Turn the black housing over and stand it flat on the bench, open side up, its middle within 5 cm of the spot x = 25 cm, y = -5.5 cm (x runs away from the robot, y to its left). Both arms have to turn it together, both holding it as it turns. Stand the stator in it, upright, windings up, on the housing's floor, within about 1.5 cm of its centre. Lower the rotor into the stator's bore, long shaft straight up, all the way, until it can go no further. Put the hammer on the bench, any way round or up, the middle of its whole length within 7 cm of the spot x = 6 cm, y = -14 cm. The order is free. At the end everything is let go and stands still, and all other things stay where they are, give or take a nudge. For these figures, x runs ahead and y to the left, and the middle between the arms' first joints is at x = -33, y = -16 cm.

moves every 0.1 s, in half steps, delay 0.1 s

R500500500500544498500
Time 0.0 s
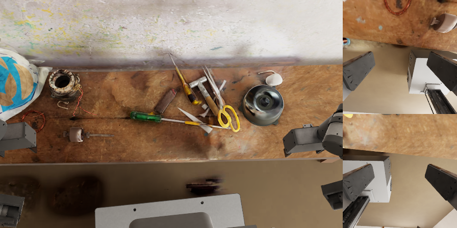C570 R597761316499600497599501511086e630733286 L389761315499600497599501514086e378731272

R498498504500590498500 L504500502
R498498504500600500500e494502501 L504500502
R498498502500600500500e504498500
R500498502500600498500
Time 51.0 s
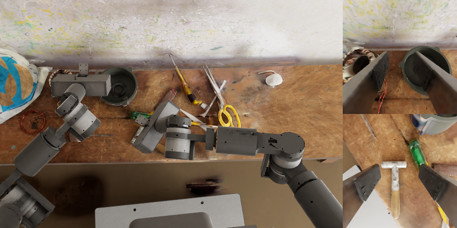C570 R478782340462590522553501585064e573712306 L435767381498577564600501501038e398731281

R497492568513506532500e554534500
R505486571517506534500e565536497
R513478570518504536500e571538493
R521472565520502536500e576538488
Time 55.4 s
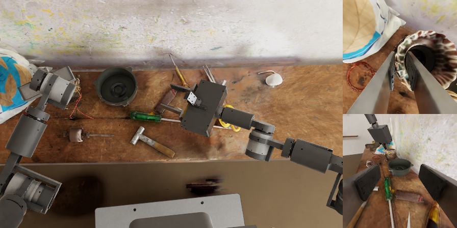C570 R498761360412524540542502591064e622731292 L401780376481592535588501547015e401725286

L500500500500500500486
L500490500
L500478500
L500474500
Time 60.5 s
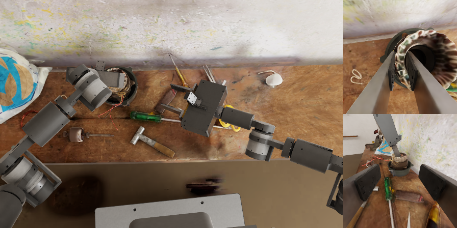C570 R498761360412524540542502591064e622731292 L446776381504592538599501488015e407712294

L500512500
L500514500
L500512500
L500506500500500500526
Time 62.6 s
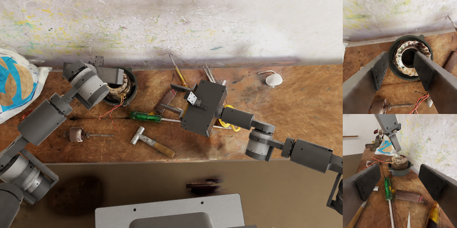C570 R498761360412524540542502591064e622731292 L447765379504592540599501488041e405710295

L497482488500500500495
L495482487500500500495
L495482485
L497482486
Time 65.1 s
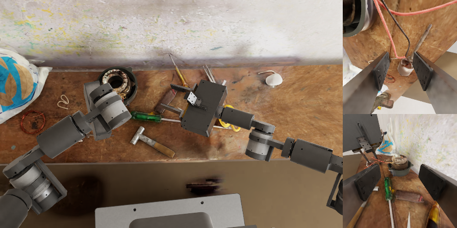C570 R498761360412524540542502591064e622731292 L438779342472596506519511402037e412717292

L491506469483530512500e512506497
L495504475485524510500e512504497
L496504481489518507500e508502499
L497502490494510503500e502502498
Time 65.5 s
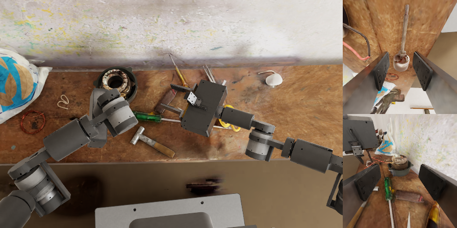C570 R498761360412524540542502591064e622731292 L437780337466594501501501400037e414717292

L498502496e502502500
hold
hold
hold
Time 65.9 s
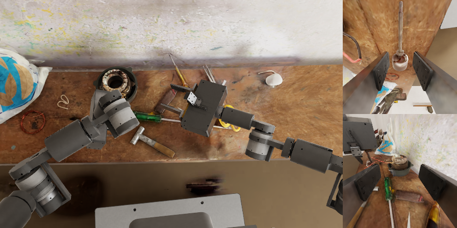C570 R498761360412524540542502591064e622731292 L437780336465594500497499400037e415719290

hold
L500526504e505516490
L500580504e519542472
L498590498e522546466
L499548494e510526481
L500510500
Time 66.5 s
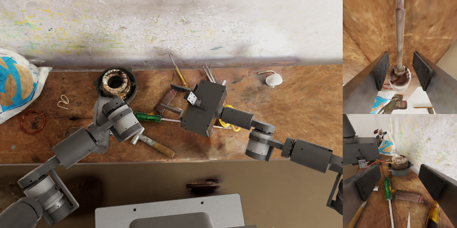C570 R498761360412524540542502591064e622731292 L436794336464593500497499400037e418724287

hold
hold
hold
hold
L500500500500500500464
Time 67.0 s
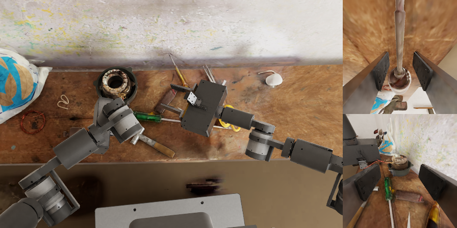C570 R498761360412524540542502591064e622731292 L436794336465594500497499400037e418725287

L500500498500500500464
L500500500500500500487
L500500500500500500494
L500500500500500500494
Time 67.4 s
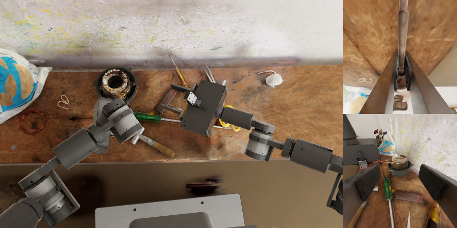C570 R498761360412524540542502591064e622731292 L437794336465594500497499400007e418724287

L500500500500500500494
L500488500
L500478500
L500474500
L500474500
L500472502
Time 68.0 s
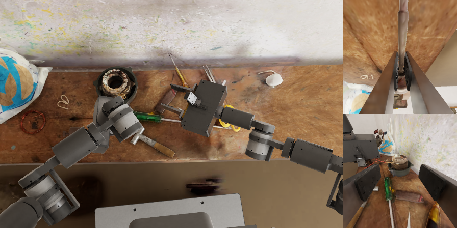C570 R498761360412524540542502591064e622731292 L437790336465594500497499400007e418724287

L500472502
L500474502
L500474502
L502472504
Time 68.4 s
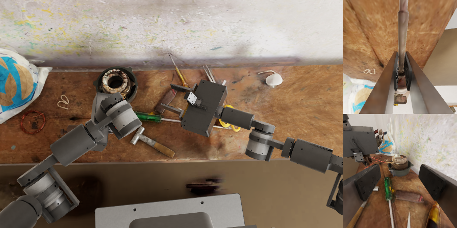C570 R498761360412524540542502591064e622731292 L437784336465594500497499400007e418722288

L501474506
L502486504
L500496502
hold
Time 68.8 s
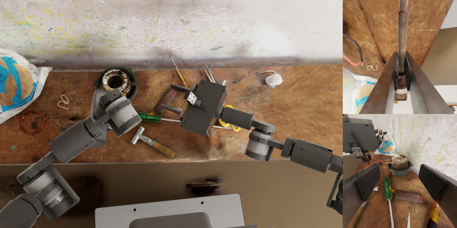C570 R498761360412524540542502591064e622731292 L437781337465594500497499400007e418721289

hold
L506502501500500496494e498502498
L526510497498498482494e494508495
L555516496496496463494e489516491
L579514498497492449494e488522485
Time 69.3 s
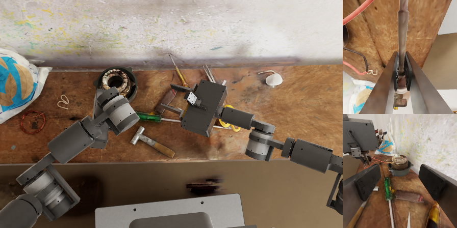C570 R498761360412524540542502591064e622731292 L444782336479598498498498400007e417723288

L594502504499488438494e484528480
L599482514502482428494e482532476
L593458532506478424494e483534472
L575432550510474423494e483534468
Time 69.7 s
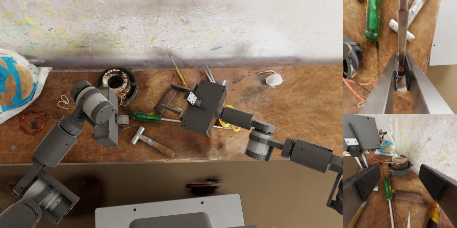C570 R498761360412524540542502591064e622731292 L464779340530595501510497401007e413729283

L547408569516468423494e483534466
L512394578519464430494e486534464
L477386582523460434494e486532462
L450388577524460444494e488530463
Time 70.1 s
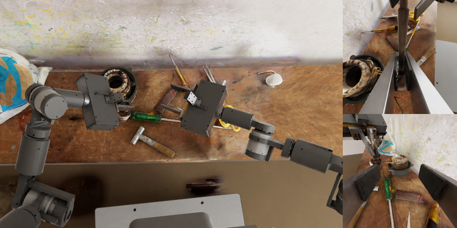C570 R498761360412524540542502591064e622731292 L468757357571565527536500407007e410736275

L433402563521464456494e491522469
L426414551520470464494e493518473
L436436534517476474494e496514479
L464464518510486485494e499508488
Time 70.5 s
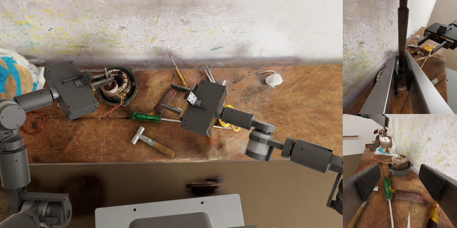C570 R498761360412524540542502591064e622731292 L455740367576541550555500416007e408740270

L487488507503496494494e498502496
L498496502
hold
hold
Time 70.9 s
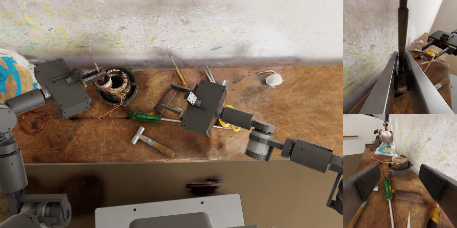C570 R498761360412524540542502591064e622731292 L451737369576536554558500419007e408741269

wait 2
L503504508
L506510515
L506514519
L506514519e470498503
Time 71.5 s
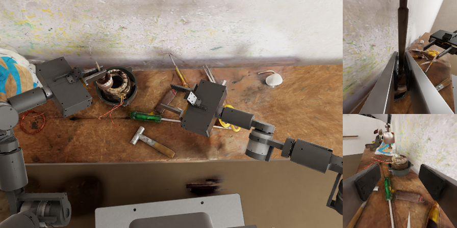C570 R498761360412524540542502591064e622731292 L452739371576536554559500419007e407740270

L508512519e466498502
L504514519
L506512519
L508512517
